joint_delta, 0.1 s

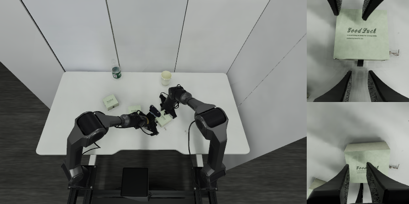R joints 25 115 -76 11 50 76, 351 -109 66, 4 18 -98, -84 -52 -13, 26. L joints -51 118 -63 2 9 1, 288 -46 24, 30 -40 -87, -79 -61 0, 25. Camera -118 -26 941, 52 -2 -85, 1 -100 3

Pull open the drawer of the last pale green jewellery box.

R500500500500500500499 L500514478499503500501
